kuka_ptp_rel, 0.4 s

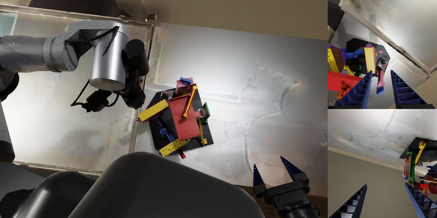R joints 45 -72 4 -127 -36 -6 84, 271 -290 216, 71 36 -60, -59 77 -24, 79. L joints -62 63 -50 -122 79 93 -124, 314 162 266, 0 0 -100, 61 79 0, 40. Camera 140 -1 973, 23 9 -97, 35 -94 0

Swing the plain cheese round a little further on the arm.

R: GRIP(78.7)
L: PTP_REL {A1 -2.34, A2 -9.62, A3 -4.40, A4 4.08, A5 -4.91, A6 0.20, A7 -5.15}
L: GRIP(40.7)
